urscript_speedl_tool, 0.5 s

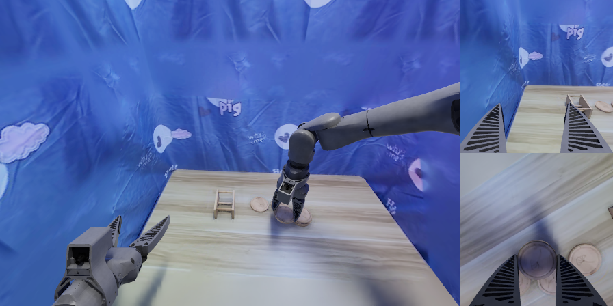R 210 604 449, 0 100 -1, -82 0 57, 74. L -234 434 299, 0 35 94, 100 1 0, 119. Base. Camera 660, 0 58 81, 100 0 0

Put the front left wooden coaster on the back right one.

speedl(in_tool([-0.065, -0.067, -0.001, 0.00, 0.00, 0.01]), a=5) # right
rq_move(113) # right
speedl(in_tool([0.000, 0.000, 0.000, 0.00, 0.00, 0.00]), a=5) # left
rq_move(3) # left
set_base([0.000, 0.000, 0.000])
